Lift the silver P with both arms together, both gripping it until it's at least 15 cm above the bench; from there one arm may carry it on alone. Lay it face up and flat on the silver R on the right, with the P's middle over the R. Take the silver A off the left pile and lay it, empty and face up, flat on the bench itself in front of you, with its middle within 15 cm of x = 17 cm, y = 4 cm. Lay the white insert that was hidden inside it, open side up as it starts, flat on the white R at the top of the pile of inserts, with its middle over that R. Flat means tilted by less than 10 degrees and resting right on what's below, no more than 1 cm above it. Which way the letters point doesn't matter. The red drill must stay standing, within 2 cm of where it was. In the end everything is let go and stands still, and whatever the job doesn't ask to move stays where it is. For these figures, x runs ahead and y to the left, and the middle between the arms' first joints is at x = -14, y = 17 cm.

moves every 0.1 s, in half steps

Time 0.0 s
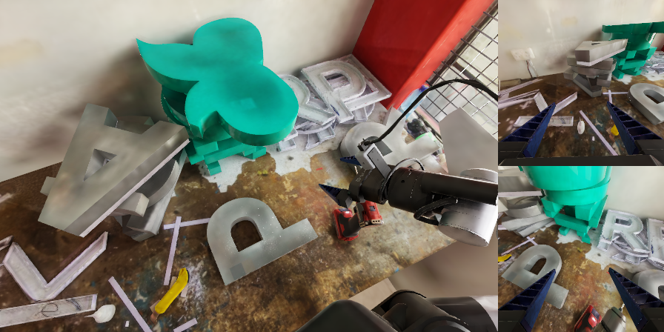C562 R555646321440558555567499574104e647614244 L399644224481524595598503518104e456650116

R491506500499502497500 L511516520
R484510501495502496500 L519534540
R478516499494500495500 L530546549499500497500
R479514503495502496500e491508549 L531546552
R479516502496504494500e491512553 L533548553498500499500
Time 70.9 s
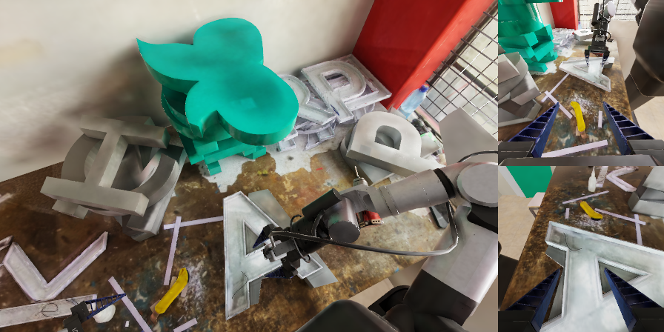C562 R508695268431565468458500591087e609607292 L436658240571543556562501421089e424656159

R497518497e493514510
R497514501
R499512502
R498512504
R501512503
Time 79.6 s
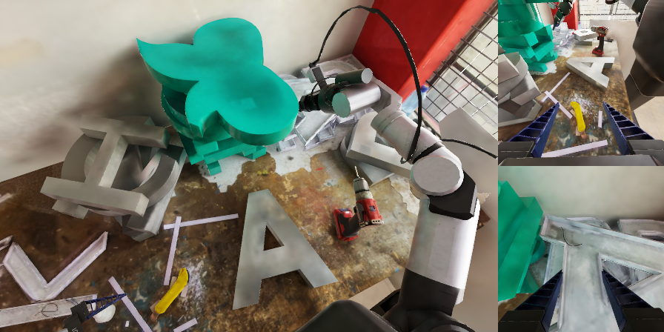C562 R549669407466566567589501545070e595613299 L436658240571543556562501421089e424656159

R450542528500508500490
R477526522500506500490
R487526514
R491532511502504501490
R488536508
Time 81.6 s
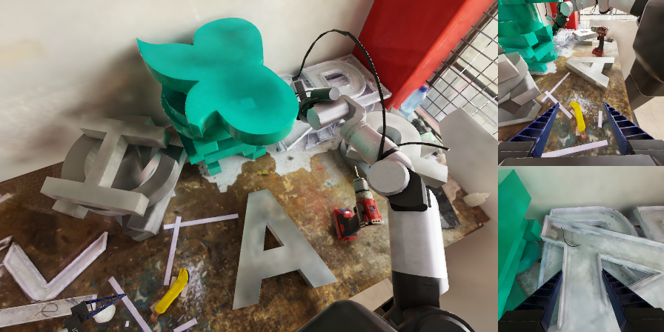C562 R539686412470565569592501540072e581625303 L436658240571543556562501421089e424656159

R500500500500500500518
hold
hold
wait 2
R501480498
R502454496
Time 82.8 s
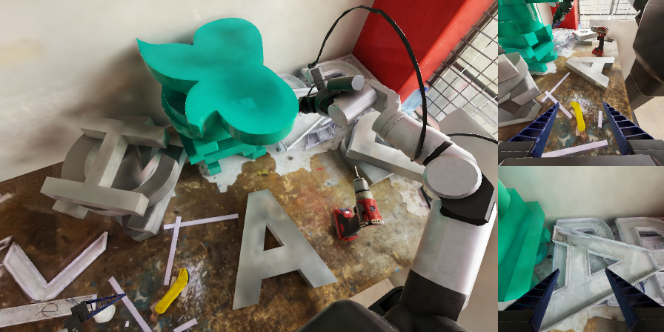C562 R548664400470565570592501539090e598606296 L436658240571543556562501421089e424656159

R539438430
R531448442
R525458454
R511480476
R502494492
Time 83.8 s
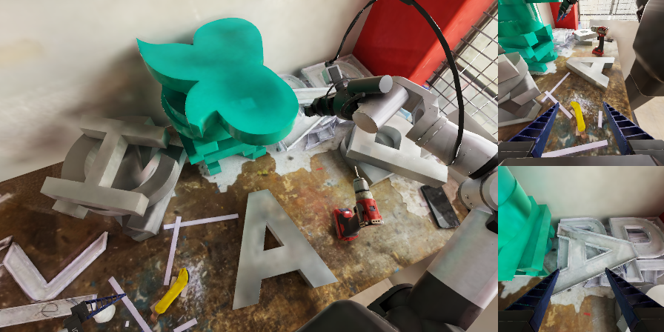C562 R554654389469565569592501540090e611601288 L436658240571543556562501421089e424656159

hold
hold
hold
hold
hold
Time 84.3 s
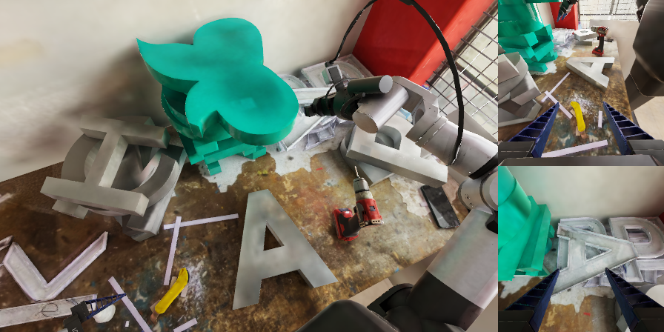C562 R555654389469565569592501540090e611601288 L436658240571543556562501421089e424656159

hold
hold
hold
hold
hold
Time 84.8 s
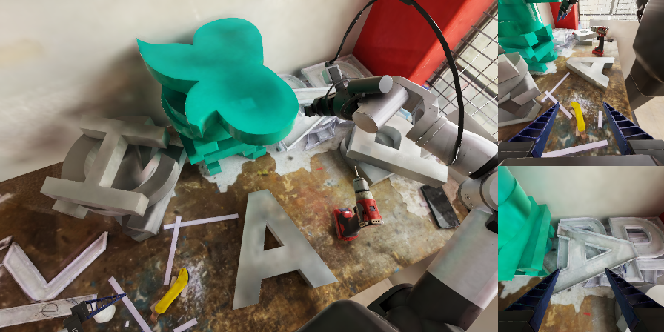C562 R555654389469565569592501540090e611601288 L436658240571543556562501421089e424656159

done
